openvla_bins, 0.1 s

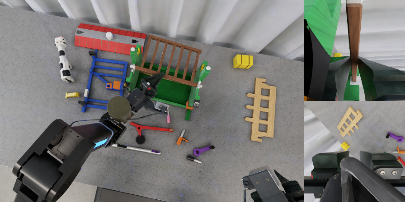R 287 180 485, 23 -44 87, -74 49 45, 23. L 30 -81 651, 70 -68 20, 10 -19 -98, 12. Camera 768, 1 -21 -98

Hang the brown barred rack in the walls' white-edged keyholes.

128 128 128 128 128 128 72 128 128 130 127 131 127 0
